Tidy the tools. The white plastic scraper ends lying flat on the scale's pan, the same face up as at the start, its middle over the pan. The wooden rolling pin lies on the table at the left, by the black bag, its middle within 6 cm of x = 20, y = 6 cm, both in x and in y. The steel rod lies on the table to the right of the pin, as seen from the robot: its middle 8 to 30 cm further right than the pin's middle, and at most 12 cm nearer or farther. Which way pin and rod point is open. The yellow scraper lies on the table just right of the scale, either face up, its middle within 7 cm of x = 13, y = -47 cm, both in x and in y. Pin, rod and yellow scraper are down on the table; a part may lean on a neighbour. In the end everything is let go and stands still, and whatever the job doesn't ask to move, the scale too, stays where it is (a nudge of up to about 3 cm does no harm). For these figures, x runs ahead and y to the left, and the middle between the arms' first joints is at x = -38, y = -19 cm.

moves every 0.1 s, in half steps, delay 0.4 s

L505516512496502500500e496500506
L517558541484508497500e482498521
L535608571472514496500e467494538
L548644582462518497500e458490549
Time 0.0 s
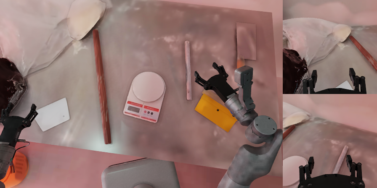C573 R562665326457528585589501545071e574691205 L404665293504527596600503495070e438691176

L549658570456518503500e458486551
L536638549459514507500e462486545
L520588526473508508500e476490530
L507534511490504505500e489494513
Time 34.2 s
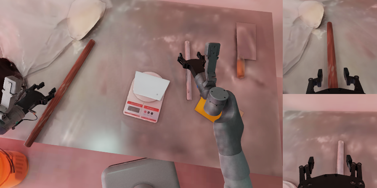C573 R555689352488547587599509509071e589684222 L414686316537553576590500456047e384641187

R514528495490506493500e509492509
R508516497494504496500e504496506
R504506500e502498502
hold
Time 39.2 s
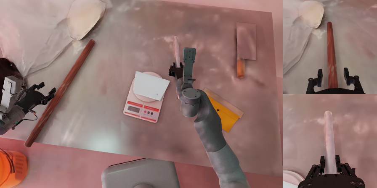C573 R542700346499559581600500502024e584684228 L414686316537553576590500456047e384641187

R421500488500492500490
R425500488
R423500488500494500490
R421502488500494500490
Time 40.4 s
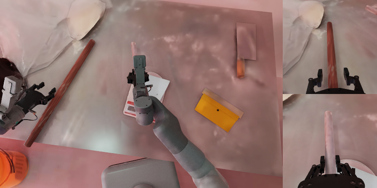C573 R496700339489559580599500514024e560685235 L414686316537553576590500456047e384641187

R425500486500494500490
R427512486500494500490
R431518491502494500490e474482522
R445522490500494498490e486484525
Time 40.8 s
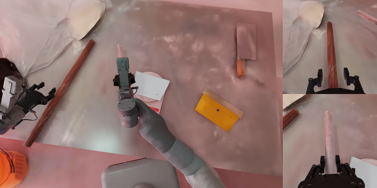C573 R483700336486559580599500517024e554683238 L414686316537553576590500456047e384641187

R464524495500494496490
R474528496
R476530494
R482520497502496500490e503490516
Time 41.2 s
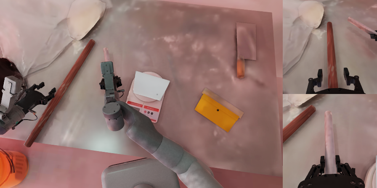C573 R469703334483559579598501521024e548681240 L414686316537553576590500456047e384641187

R488518497e510490521
R498518504
R498518502
R498516500
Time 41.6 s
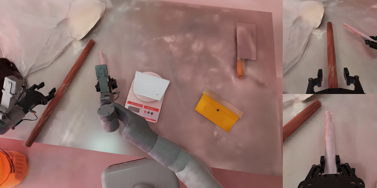C573 R464708333481559578597501523024e546680242 L414686316537553576590500456047e384641187

R498512500
R498514498e507490517
R498516498e509488519
R504510504
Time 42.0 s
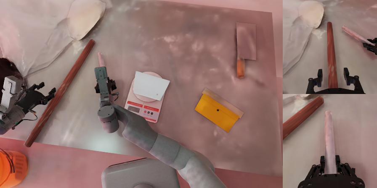C573 R464711333481559579597501524024e548679244 L414686316537553576590500456047e384641187

R502504502500500498519
R500502502500500498519
R500500502500500498517
R500504500500500498505
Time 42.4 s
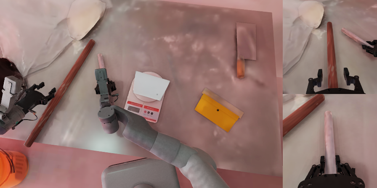C573 R463714333480559579597501524024e549678246 L414686316537553576590500456047e384641187

R500504498
hold
hold
hold
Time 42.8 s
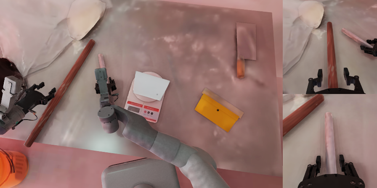C573 R463714333481559579597500524041e549678246 L414686316537553576590500456047e384641187

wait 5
R502480498
R504456498
R527446492500498502500
R553450486502496502500
R570472479502496502508
R570488475502496502508
R572496476500496500505
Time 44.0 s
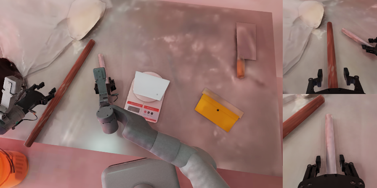C573 R464709332481559578597499524042e550678246 L414686316537553576590500456047e384641187

R545498485
R545496485502498500505
R558494478502496502505
R574498476500494500500
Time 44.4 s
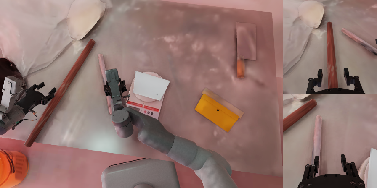C573 R476704328478558578596500527049e563680244 L414686316537553576590500456047e384641187

R547498486
R545496485502498500505e545502469
R556494478502496502505e559498460
R572498474500496502500
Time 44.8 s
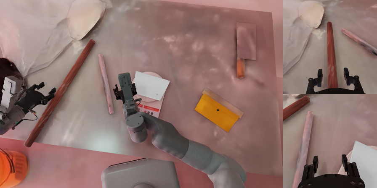C573 R487703324476558578595500530053e575681240 L414686316537553576590500456047e384641187

R547498484
R547496484500496500505
R558492476502494500505
R574494476502496500500
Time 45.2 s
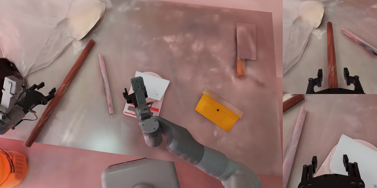C573 R498703320473557578595500533058e586680234 L414686316537553576590500456047e384641187

R545498483
R545496483500498500505
R556494478502496500505
R572494476502494498500
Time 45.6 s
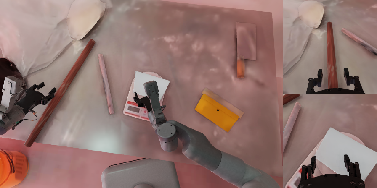C573 R509702316471556577594500535062e599676229 L414686316537553576590500456047e384641187

R548498482
R548498482
R556498476
R570500473
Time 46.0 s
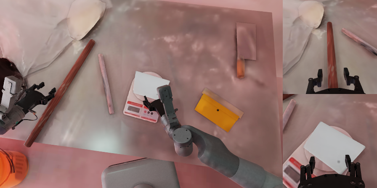C573 R519701312469556577593500538067e611668224 L414686316537553576590500456047e384641187

R544500481
R544504479
R556502476498500500500
R570508471494502498500
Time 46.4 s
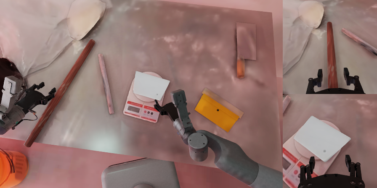C573 R530701308468555577592500538067e621656219 L414686316537553576590500456047e384641187

R544504479e520424504
R542506479498500496500
R554506474498502500500
R567510469496502496500
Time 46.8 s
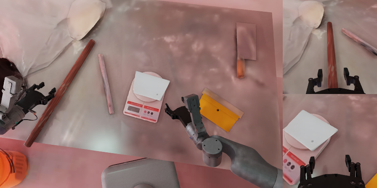C573 R543701303469557576593501537067e629636218 L414686316537553576590500456047e384641187

R540510477496498494500
R540510475494500496500
R554506474
R568506471496502496500
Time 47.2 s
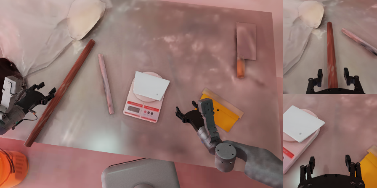C573 R552702300471557577594502534067e631618222 L414686316537553576590500456047e384641187

R546506481
R545504483498502498500e495474490
R556504480498504500500e495470484
R572504478498506498500
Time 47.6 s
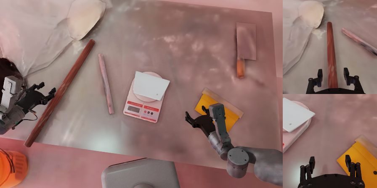C573 R562703295472559576594501534067e626600230 L414686316537553576590500456047e384641187

R545502485
R547504484498502498500
R558502480498502500500e497480484
R574506476496504496500e498478478
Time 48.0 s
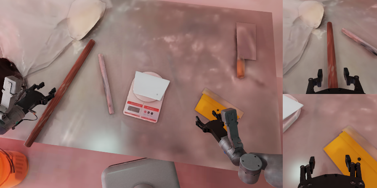C573 R573705291475561575595501531067e623593230 L414686316537553576590500456047e384641187

R547500488
R545504485498504498500
R554506480
R562510479498504498500
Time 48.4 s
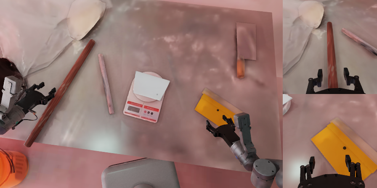C573 R584706286476563574596501530067e622589229 L414686316537553576590500456047e384641187

R535506487e505498482
R521514490e514510481
R518518495
R519520493500502500500
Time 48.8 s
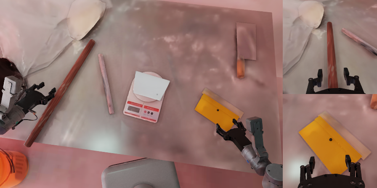C573 R595707282479563574596500527067e622587227 L414686316537553576590500456047e384641187

R508520495
R502520496
R502518498
R500510500
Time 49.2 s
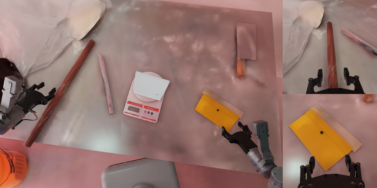C573 R599710281480564574597500526067e623589225 L414686316537553576590500456047e384641187

R500508498
R500510496
R502508498e507508489
R502508496e507506489
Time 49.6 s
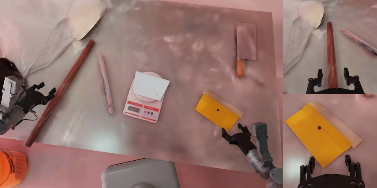C573 R600714280481564574597500525067e625593225 L414686316537553576590500456047e384641187

R502510494
R503510492
R503510492
R503510492
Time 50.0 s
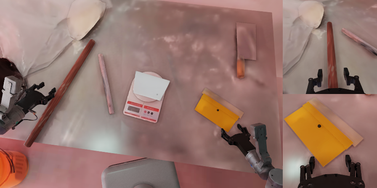C573 R600715279480564575597499526067e626595225 L414686316537553576590500456047e384641187

R503510492
R503510492
R503510492
R503510492
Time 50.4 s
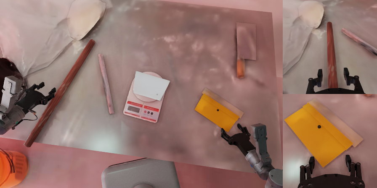C573 R600715280480563575597499526068e626595224 L414686316537553576590500456047e384641187

R503510492
R503510492
R503510492
R503510492
R503510492
R503510492
R503510492
R503498492
R503486492
R496490504
R486496519
R479498534
R475498542500496502500
R470496554502490502500
R471494560502484502500
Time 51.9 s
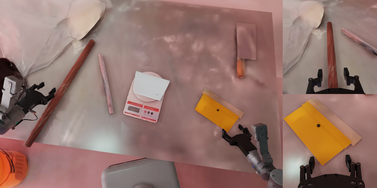C573 R600714280481565574597499526068e626593224 L414686316537553576590500456047e384641187

R469494564502482502500
R467494568502480500500
R463494567502480500500
R461494565502480500500e515538489
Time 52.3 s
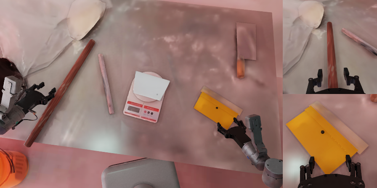C573 R596715287477565572595500530068e626595223 L414686316537553576590500456047e384641187

R457494563504480502500e515546489
R455492563504480502500
R457494557502482502500
R462494549502484502500
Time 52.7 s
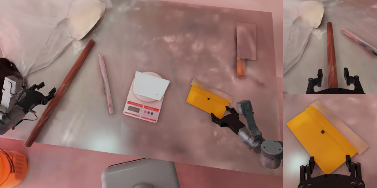C573 R589715299467566568590500543068e628600223 L414686316537553576590500456047e384641187

R471494536502488502500
R476494528502492502500
R478494526502492500500
R480494523502492500500
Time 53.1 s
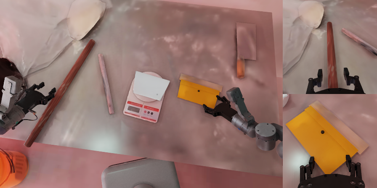C573 R580715311457565563582500557068e631610221 L414686316537553576590500456047e384641187

R483494519500494502500
R487494515
R489494513502496500500
R489496511
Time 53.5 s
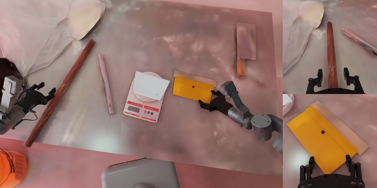C573 R577715315454565561579500561068e631616221 L414686316537553576590500456047e384641187

R487496511500496502500
R487496511500494502500
R491496509
R496496506
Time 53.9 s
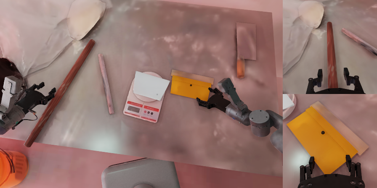C573 R575715317452565559578500563068e631619222 L414686316537553576590500456047e384641187

R498496504
R498496504
R498496502
R500496502
